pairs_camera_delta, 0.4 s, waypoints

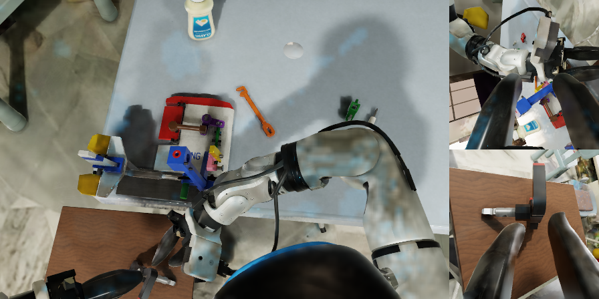R -94 180 583, -62 68 39, -77 -45 -45, 29. L -114 160 430, 82 -14 56, -44 48 76, 25. Camera 661, 0 -35 -94

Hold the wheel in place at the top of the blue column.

R: position x=-4 y=+1 z=-6 rotation rx=-0.8 ry=-0.7 rz=-0.1 grip=+1 | L: position x=+0 y=+0 z=+0 rotation rx=+0.0 ry=-0.1 rz=+0.0 grip=+1
